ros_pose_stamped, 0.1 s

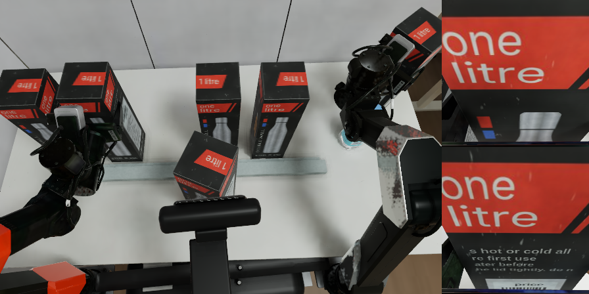R 451 -443 241, 60 -80 -5, -80 -60 0, 89. L 347 237 238, 100 0 -9, 0 -100 -1, 88. Camera -2 -32 790, 41 1 -91, -2 -100 -2
right_pose: {position: {x: 0.4513, y: -0.4432, z: 0.2411}, orientation: {x: 0.647, y: -0.323, z: 0.619, w: 0.308}}
right_gripper: {position: 0.0893}
left_pose: {position: {x: 0.3475, y: 0.2371, z: 0.2383}, orientation: {x: -0.739, y: 0.004, z: -0.674, w: 0.002}}
left_gripper: {position: 0.0881}

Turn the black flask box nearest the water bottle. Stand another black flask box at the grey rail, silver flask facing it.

right_pose: {position: {x: 0.4521, y: -0.4421, z: 0.2274}, orientation: {x: 0.653, y: -0.320, z: 0.612, w: 0.310}}
right_gripper: {position: 0.0745}
left_pose: {position: {x: 0.3483, y: 0.2392, z: 0.2276}, orientation: {x: -0.741, y: 0.002, z: -0.671, w: 0.006}}
left_gripper: {position: 0.0744}
